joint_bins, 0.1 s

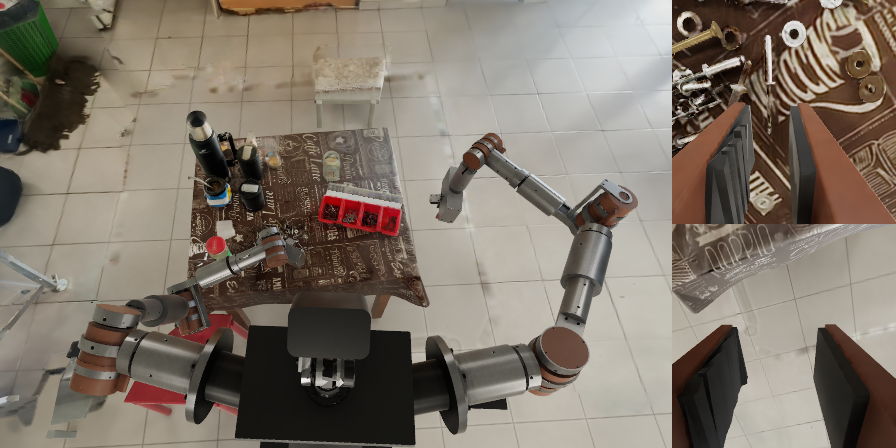R joints -12 49 12 -76 83 89 -35, 524 -337 182, 2 5 -100, 99 -17 1, 30. L joints -108 -88 144 -103 -10 103 -43, 408 158 26, 16 -7 -98, -44 -90 -1, 14. Camera -128 -4 1332, 46 0 -89, 3 -100 2

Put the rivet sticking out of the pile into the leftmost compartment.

128 128 128 128 128 128 128 108 129 128 128 129 128 126 128 45
